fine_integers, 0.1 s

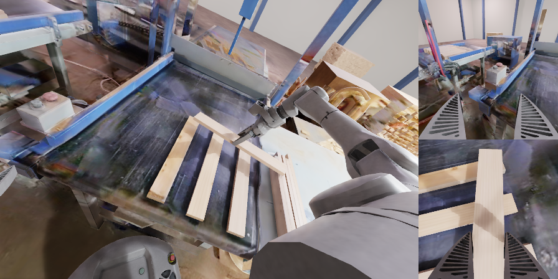R 474 -533 84, 24 24 -94, 64 -77 -3, 67. L 350 253 194, 93 -2 -38, -2 -100 0, 119. Base. Head -29 51. Camera 68 -4 613, 54 -48 -69, -35 -87 33
47372,-53278,8404,-27881,-10046,-4720,6721,34984,25265,19420,25956,-235,17449,11893,0,0,0,-5003,8849

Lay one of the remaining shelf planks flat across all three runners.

51082,-51286,9010,-27208,-11489,-4651,2655,35003,25261,19422,25954,-234,17449,11893,0,0,3,-5003,8844
